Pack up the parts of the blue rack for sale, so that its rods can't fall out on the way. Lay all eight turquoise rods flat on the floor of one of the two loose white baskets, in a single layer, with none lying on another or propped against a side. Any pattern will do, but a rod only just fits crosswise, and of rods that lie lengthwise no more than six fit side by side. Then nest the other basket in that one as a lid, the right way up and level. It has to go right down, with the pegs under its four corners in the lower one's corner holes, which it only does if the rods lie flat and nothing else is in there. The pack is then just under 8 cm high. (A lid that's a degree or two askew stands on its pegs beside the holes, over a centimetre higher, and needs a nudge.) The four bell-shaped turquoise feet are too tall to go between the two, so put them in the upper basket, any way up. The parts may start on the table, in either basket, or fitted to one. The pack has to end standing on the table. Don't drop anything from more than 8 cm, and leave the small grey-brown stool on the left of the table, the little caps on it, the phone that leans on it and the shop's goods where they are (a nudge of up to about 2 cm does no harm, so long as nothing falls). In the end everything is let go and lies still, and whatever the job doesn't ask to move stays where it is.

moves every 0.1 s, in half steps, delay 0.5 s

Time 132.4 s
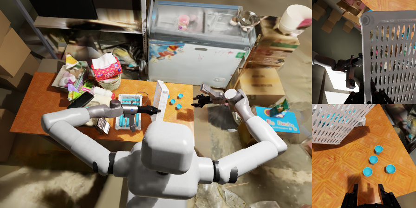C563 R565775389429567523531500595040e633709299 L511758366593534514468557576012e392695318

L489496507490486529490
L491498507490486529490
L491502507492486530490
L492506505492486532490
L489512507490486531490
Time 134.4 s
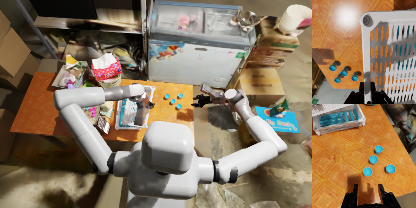C563 R565775389429567523531500595040e633709299 L494767375518597518403514522012e413671333

L477520512495494514490
L479520513495494514490
L479520513495494514490e517514515
L485512507497496508490e507514509
L489512507498496506490
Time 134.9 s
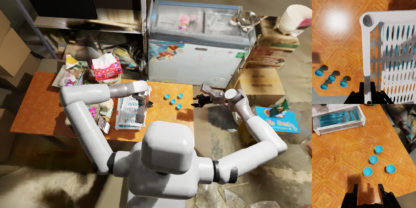C563 R565775389429567523531500595040e633709299 L490771377506599514401504515012e419671336

L485514511495496510490
L481518513495494512490
L481520511495494512490
L481518511495496512490
L483516509495496510490
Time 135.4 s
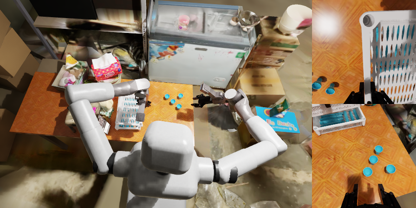C563 R565775389429567523531500595040e633709299 L485775380496599510401495510012e423673340

L490510505498498506490
L492510503498498504490
L492514503498498504490
L492516503498500506490
L492514503
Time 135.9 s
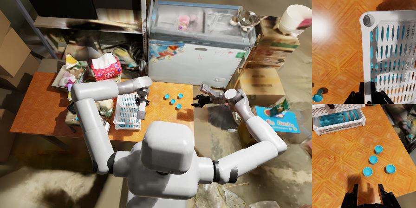C563 R565775389429567523531500595040e633709299 L480780382487599506401486505012e427674342

L494512504500500504490
L494512504500498504490
L494510504
L494510504498498504490
L494510504
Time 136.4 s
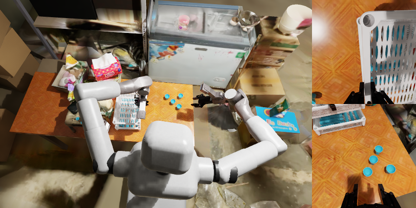C563 R565775389429567523531500595040e633709299 L478783383483598503402483504012e430676344

L496508504
L496508504500500504490
L496508504
L496510502498500504490
L494510504
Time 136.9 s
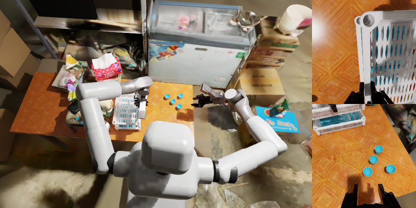C563 R565775389429567523531500595040e633709299 L477785384481598502402481502012e431678345

L494510502500500504490
L494508502
L496506504500500504490
L498504504
hold
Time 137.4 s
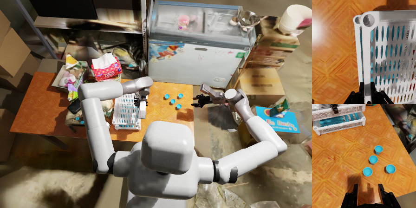C563 R565775389429567523531500595040e633709299 L476788385479598501402479501012e433679346

hold
hold
hold
L500508500
L500514500
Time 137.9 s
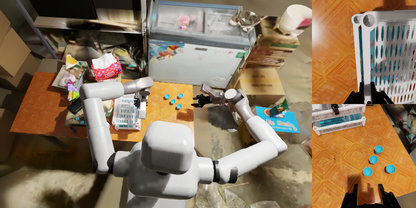C563 R565775389429567523531500595040e633709299 L476789385477597501403477501012e434680346

L500522500
L500522502
L500522500
L500518502
L500516502500498498490
L500516502
L498510502
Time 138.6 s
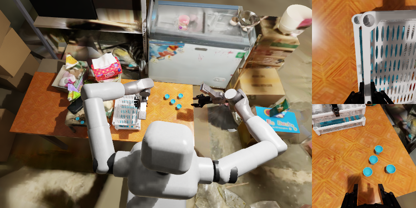C563 R565775389429567523531500595040e633709299 L476792385477597501403477501012e435682347

L502504500
L508502503
L510500501e502512502
L510500501
L512500503
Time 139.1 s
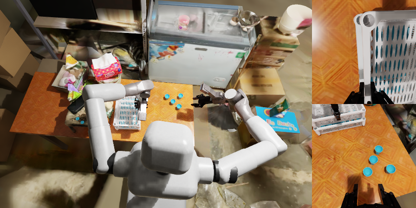C563 R565775389429567523531500595040e633709299 L476797385478597500403478501012e435685348

L510500503
L506498502500500496490
L502500500499500490490
L496500500499500488490
L494500500501500488490
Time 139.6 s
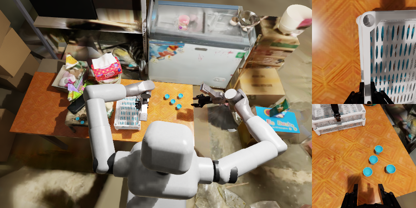C563 R565775389429567523531500595040e633709299 L477797385477597500403477500012e435686348

L496502502501500492490
L498504502
L500504502
L500506502e492516499
L500508502e492518499
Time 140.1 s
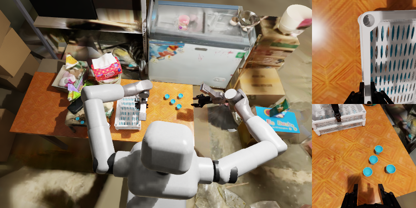C563 R565775389429567523531500595040e633709299 L477798385484599500401484500012e433687347

L500508500
hold
hold
hold
hold
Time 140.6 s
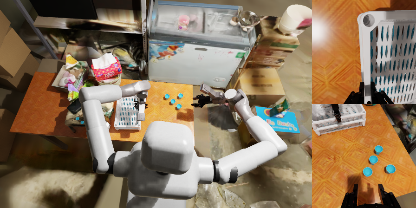C563 R565775389429567523531500595040e633709299 L477799385486599500401486501012e430688347

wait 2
L502500500500502500519
L500500500500502500519
L502488500500500500515
L502476500
L504472500
L504472500
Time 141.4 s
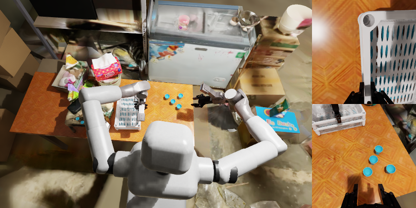C563 R565775389429567523531500595040e633709299 L477800385486599500401486501013e430689347

L504470500
L504468502
L504468500
L502468500
L502468500
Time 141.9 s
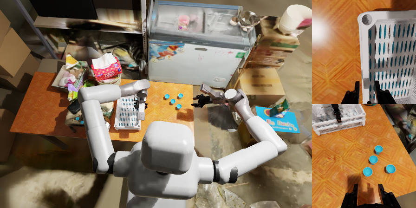C563 R565775389429567523531500595040e633709299 L477796385486599500401486501029e429687346

L504468500e506468494
L504476500e510470497
L498488502
hold
hold
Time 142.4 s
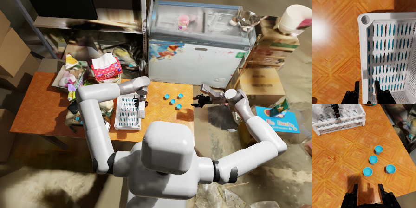C563 R565775389429567523531500595040e633709299 L478789385486599500401486501029e428683345

hold
L500498500500498500500e498498498
L500492504502488494500e484500495
L497484514505472486500e465500486
L490474521505458480500e447502478
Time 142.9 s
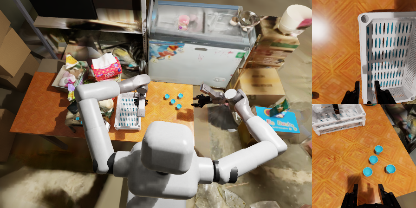C563 R565775389429567523531500595040e633709299 L478785385486599500401486500029e428679344

L484464527506448474500e434504469
L476454532508438470500e423506459
L463444538508428468500e415508448
L451436537504422466500e412514438
L437430536502418466500e413518428
L422428529500416466500e413522418
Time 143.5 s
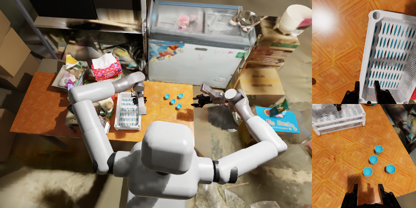C563 R565775389429567523531500595040e633709299 L477782388497600501403497477029e421680341

L412428520499414464500e418526408
L403430509497414464500e427530401
L400434495492418465500e437532397
L401440483490424465500e449534398
L406448473490430465500e459536401
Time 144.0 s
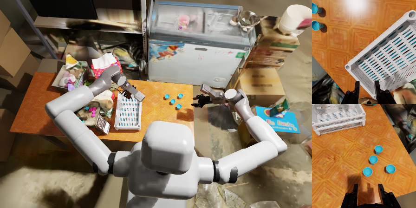C563 R565775389429567523531500595040e633709299 L463765397524596513449524417029e399684324

L414456466488436467500e470536406
L425462461488444471500e480534414
L439470460488454475500e487530425
L453480461489464479500e492524439
L466488470493474483500e497520454
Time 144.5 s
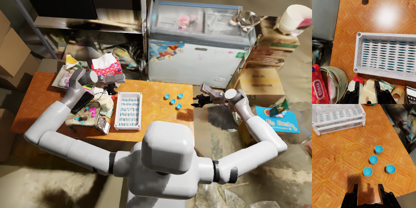C563 R565775389429567523531500595040e633709299 L439750395538588528525520405029e384692300

L479490483497484490500e498512472
L490496493498494496500e499506490
hold
hold
hold
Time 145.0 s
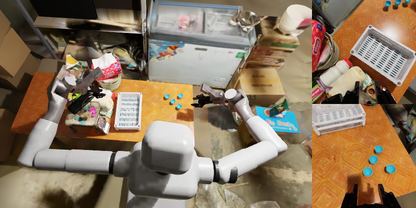C563 R565775389429567523531500595040e633709299 L425744386543583535560503420029e380698284

hold
R491516507e493506512
R472552522498496498500e475522538
R446594532496492496500e453542567
R426618531496490494500e437554576
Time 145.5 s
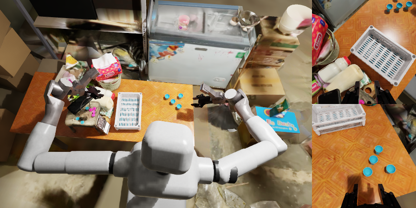C563 R565775389429567523531500595040e632711301 L423743385544582536564500423029e380699281

R425612519496490494500e435554566
R443578508496494496500e451538541
R474536502e477518516
R494510500
hold
hold
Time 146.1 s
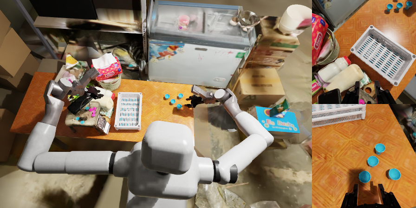C563 R555792396431570520527499596040e625716310 L423743385544582536564500423029e380699281

hold
R494512502500498502493
R490522505500498502493
R482542505
R476554504
R482542499
R492528497
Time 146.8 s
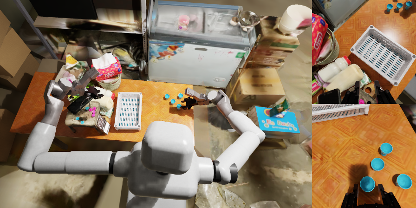C563 R550800397431571518524500597038e619722315 L423743385544582536564500423029e380699281

R502532496
R496514500500500498474
R498508498498500498475
R500508494498500498485
R500506496
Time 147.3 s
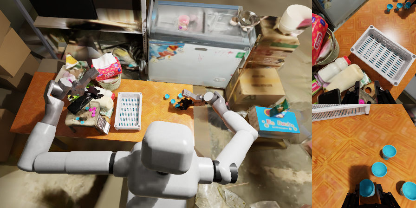C563 R546808398431570517524500597034e614725318 L423743385544582536564500423029e380699281

R500506494
R502506494
R502496494498500500504
R502488496
R502460498
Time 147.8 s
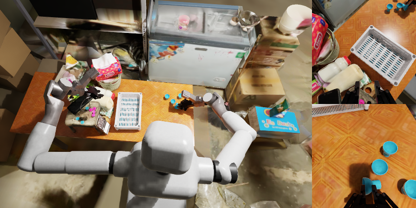C563 R545809399431570518524499597013e613726318 L423743385544582536564500423029e380699281

R500434504
R497446510
R497474510
R498492504
R498492504
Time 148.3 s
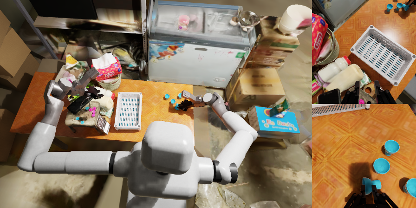C563 R546808397432572516524501597013e614725318 L423743385544582536564500423029e380699281

R498492504
R498492504
R500494504
R500494504
R500496502
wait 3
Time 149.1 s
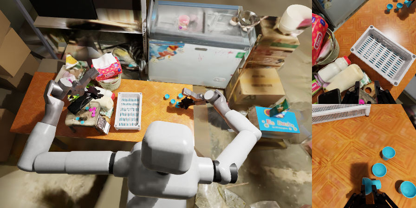C563 R545801398431571517524500597013e617722317 L423743385544582536564500423029e380699281

R488492497
R476484492
R445466484
R425454477
R420452474
R431460477
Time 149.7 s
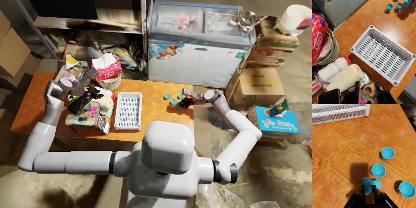C563 R545801398432571517525500597013e617722317 L423743385544582536564500423029e380699281

R435464479
R455476485
R453480485
R443482482
R424474475
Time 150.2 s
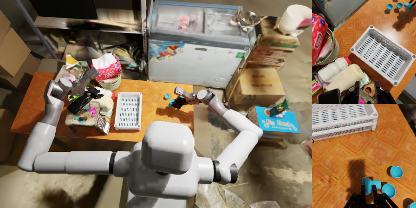C563 R531792394432571518525500597013e618720317 L423743385544582536564500423029e380699281

R451484483
R451490483
R441492482
R422488471
R449494478
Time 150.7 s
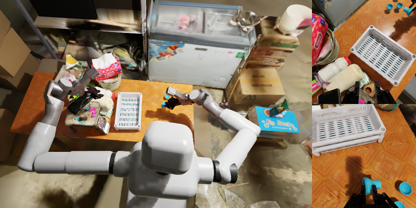C563 R518787390432571518525500597013e615720319 L423743385544582536564500423029e380699281

R449498480
R439502480
R422500471
R449500478
R449500478
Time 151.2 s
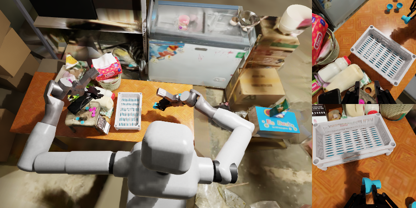C563 R504783386432571518525500597013e610722323 L423743385544582536564500423029e380699281

R439502480
R422502471
R451502481
R453502481
R441502482
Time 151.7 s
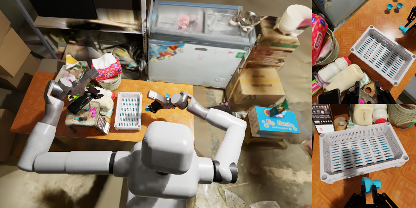C563 R490783382432571518525499597012e602725327 L423743385544582536564500423029e380699281

R424500471
R451502481
R451504483
R443506482
R434502473
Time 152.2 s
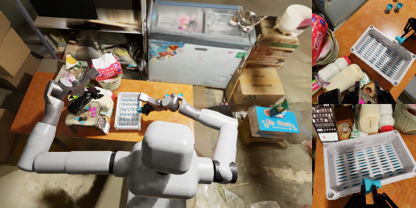C563 R477783377432571518525500597012e594728329 L423743385544582536564500423029e380699281

R449502480
R465512488
R471520488
R477522490
R479518490
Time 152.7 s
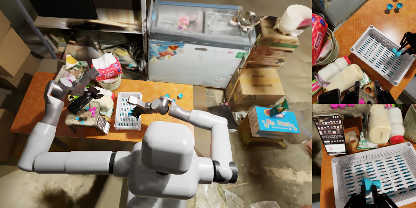C563 R461783372431571518524500597012e583732331 L423743385544582536564500423029e380699281

R484514493
R486514493
R486514493
R486512493
R486512493
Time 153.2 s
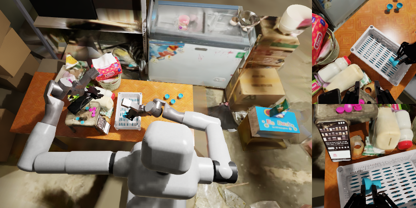C563 R455786370431571517525500597012e576734331 L423743385544582536564500423029e380699281

R490510495
R494506496
R496504498
R498504498
R498504498
